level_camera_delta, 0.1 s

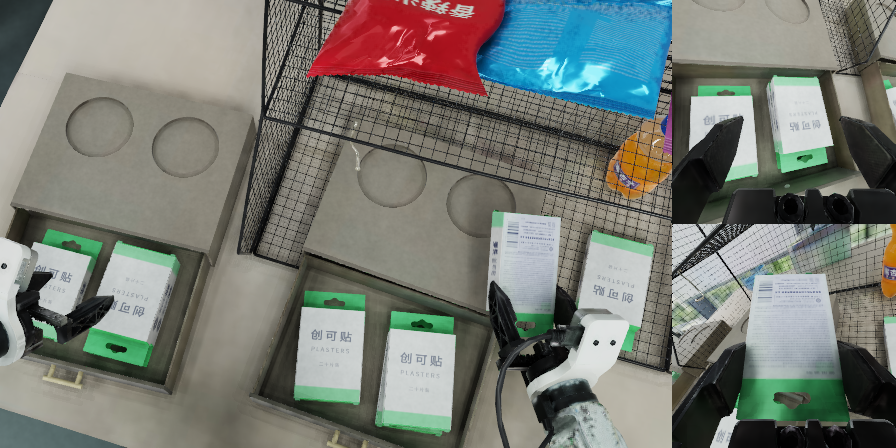R 194 818 232, -21 24 95, 90 42 9, 71. L -273 833 241, 46 67 58, 88 -28 -38, 81. Camera 934, 0 94 35, 100 0 0

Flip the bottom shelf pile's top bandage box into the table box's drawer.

R467476494517492513494 L536483498503510478501
